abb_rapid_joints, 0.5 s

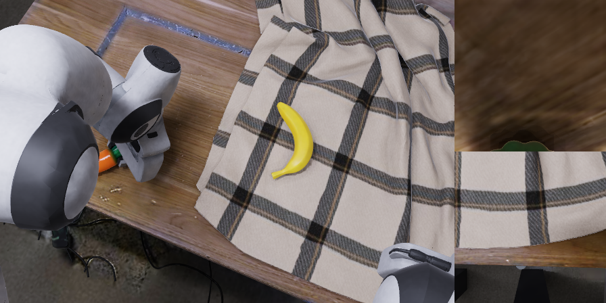R joints -1 -38 1 -159 1 120 44, 325 -250 298, -3 1 -100, 1 -100 -1, 78. L joints 0 28 7 -132 24 135 67, 422 345 22, -40 29 -87, -59 -81 0, 30. Camera 153 -10 991, 34 14 -93, 38 -93 0
T_ROB_R: MoveAbsJ [-1.0,-37.8,0.9,-159.0,1.1,119.6,43.9], vmax, fine, tool0;
T_ROB_R: g_MoveTo 78.0;
T_ROB_L: MoveAbsJ [-0.3,28.4,6.7,-131.6,23.7,134.7,67.1], vmax, fine, tool0;
T_ROB_L: g_MoveTo 30.0;

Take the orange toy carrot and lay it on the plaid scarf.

T_ROB_R: MoveAbsJ [5.7,-30.5,1.5,-158.1,5.6,130.7,38.0], vmax, fine, tool0;
T_ROB_L: MoveAbsJ [-0.7,20.3,5.7,-129.6,14.5,122.4,63.7], vmax, fine, tool0;
T_ROB_L: g_MoveTo 23.5;
